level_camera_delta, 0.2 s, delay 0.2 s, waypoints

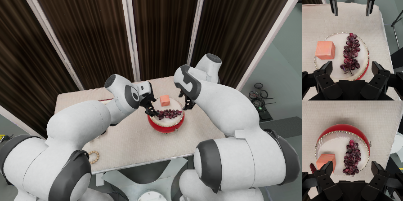R 151 853 548, -28 96 -4, 18 1 -98, 77. L 4 853 522, 58 81 10, 17 0 -99, 79. Camera 1106, -2 83 55, 100 2 0

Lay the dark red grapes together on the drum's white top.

R505488500499501500501 L495489498500500500501
